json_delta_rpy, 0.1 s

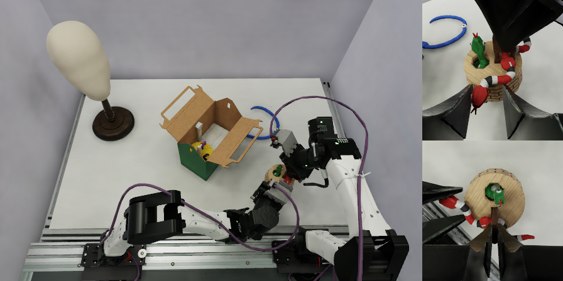R 216 -261 157, 28 38 -88, 79 -62 -2, 7. L 182 -213 126, 84 -53 -12, -54 -84 -10, 39. Camera -154 3 952, 53 -1 -85, -1 -100 1

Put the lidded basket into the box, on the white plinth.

{"right": {"position": {"x": -0.3, "y": -0.1, "z": -0.2}, "rotation": {"roll": 0.1, "pitch": 0.1, "yaw": -0.1}, "grip": 0.00}, "left": {"position": {"x": -2.9, "y": 1.8, "z": 0.8}, "rotation": {"roll": -0.1, "pitch": 0.1, "yaw": -0.2}, "grip": 0.42}}
